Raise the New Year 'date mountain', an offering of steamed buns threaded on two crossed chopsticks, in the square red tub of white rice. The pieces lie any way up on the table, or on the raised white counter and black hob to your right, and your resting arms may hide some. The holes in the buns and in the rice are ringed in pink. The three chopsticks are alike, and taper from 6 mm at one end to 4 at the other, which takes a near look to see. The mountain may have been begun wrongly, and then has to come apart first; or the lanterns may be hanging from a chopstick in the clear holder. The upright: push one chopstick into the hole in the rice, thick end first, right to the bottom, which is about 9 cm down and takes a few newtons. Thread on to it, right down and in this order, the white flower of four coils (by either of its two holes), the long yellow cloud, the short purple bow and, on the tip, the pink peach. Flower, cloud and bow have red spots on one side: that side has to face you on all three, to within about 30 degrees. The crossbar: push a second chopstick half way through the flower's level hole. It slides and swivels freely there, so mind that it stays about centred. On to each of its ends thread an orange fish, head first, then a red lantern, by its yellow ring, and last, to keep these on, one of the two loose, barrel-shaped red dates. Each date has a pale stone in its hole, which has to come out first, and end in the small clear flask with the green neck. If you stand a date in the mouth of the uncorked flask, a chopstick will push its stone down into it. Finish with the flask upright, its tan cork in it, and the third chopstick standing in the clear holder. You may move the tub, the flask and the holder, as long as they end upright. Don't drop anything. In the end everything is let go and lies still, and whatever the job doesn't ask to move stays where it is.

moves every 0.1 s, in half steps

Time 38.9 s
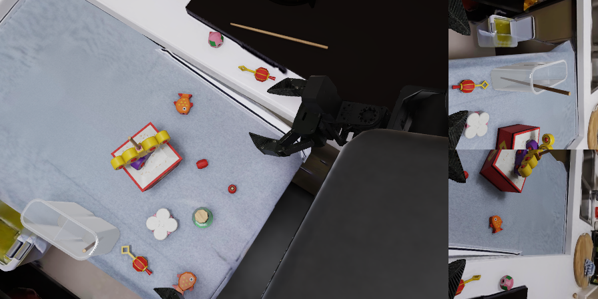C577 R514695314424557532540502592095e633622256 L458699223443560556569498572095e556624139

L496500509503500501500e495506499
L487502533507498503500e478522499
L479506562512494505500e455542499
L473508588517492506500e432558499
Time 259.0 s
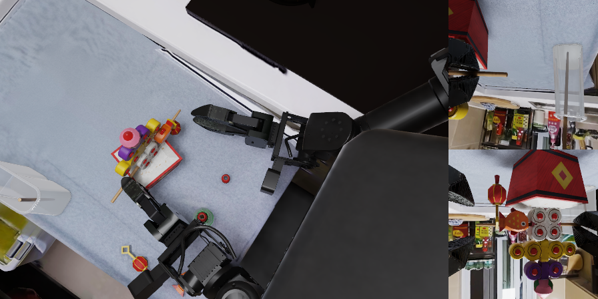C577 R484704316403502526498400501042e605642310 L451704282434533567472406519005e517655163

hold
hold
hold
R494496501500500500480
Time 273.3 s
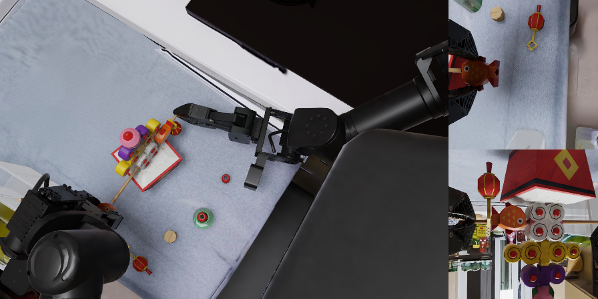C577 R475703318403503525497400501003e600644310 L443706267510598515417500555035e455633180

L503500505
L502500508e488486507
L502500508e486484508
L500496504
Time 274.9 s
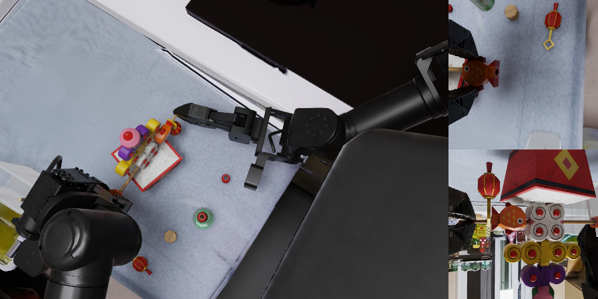C577 R475703318403503525497400501003e600644310 L447706274511598516416500555035e454632187

L508500509
L509500511
L509500511e497494514
L509500511e497494514
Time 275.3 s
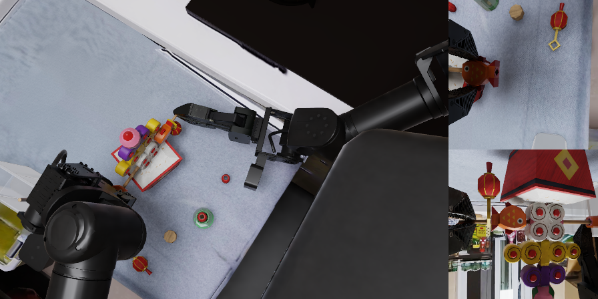C577 R475703318403503525497400501003e600644310 L449706276511598516416500555035e454632189

L506500510
L507500512
L507500512
L507500512
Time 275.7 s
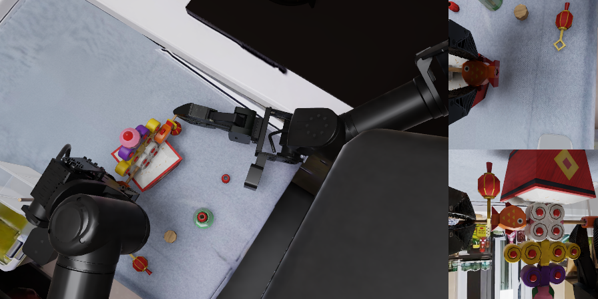C577 R475703318403503525497400501003e600644310 L450706278511598516416500555035e454632191

L507500512
L506500510
L506500510
L507500512
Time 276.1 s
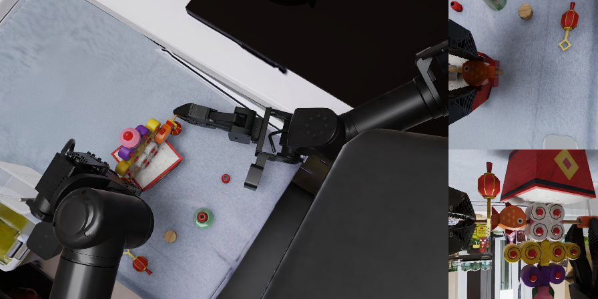C577 R475703318403503525497400501003e600644310 L452706280511598516416500555035e455632194

L507500512
L507500512
L507500512
L506500510
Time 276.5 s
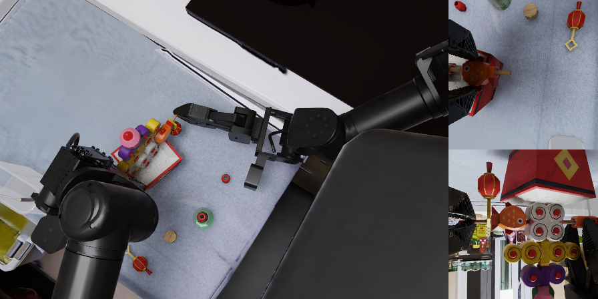C577 R475703318403503525497400501003e600644310 L453706282511598516416500555035e455632196

L506502510
L507502512
L507500512
L504500507
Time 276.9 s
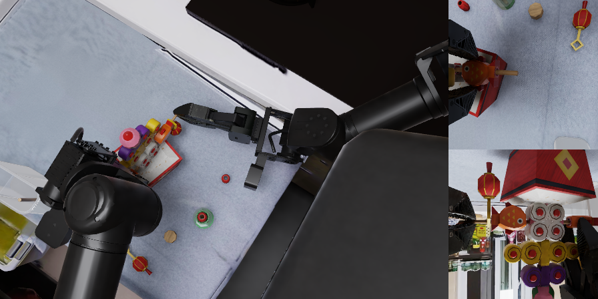C577 R475703318403503525497400501003e600644310 L454706284511598516416500555035e456633198

hold
hold
hold
L500500500499500503528
L500500500499500503528
